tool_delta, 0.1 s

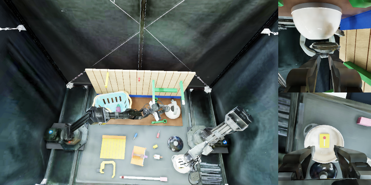R 320 1128 39, 4 98 -21, -98 0 -18, 43. L 227 1120 421, 92 19 33, -34 -1 94, 14. Camera 1228, 2 90 44, 100 -2 0

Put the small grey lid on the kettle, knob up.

R500500500500500500501 L490499509500498500486
